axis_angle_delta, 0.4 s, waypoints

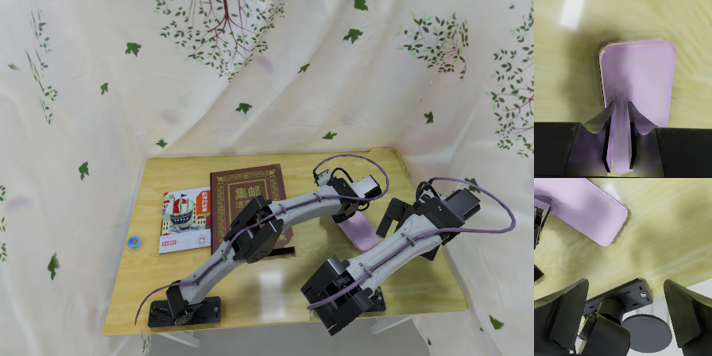R 110 -355 168, 41 -12 -90, -51 -85 -13, 86. L 262 -255 46, 50 -7 -86, 35 -89 28, 12. Camera -169 -17 908, 56 -1 -83, -6 -100 -3

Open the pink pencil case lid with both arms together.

right position: 0.1 -0.1 0.0; rotation: -0.87 -0.50 -0.05 0.7; gripper: 8.7
left position: 5.4 3.6 3.5; rotation: -0.52 0.37 -0.77 20.5; gripper: 1.4
